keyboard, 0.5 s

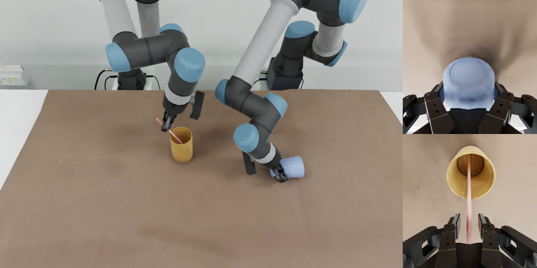R -110 690 538, -31 95 5, -16 0 -99, 28. L 311 841 450, 61 79 5, -8 0 100, 65. Camera 870, 1 81 58, 100 -1 0

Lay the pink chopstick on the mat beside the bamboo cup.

R> a1 f3 x28 L> a1 s1 x40
